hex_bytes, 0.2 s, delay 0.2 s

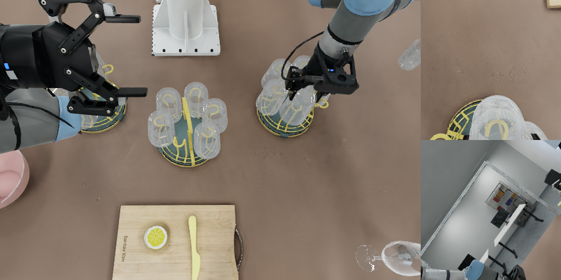R -66 276 235, 100 1 5, 3 82 -57, 87. L 292 603 402, -3 100 -8, -100 -2 6, 67. Camera 815, 6 91 41, 100 -7 0

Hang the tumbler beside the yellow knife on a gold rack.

8008008008008008000087F17FC89A800800800B2E
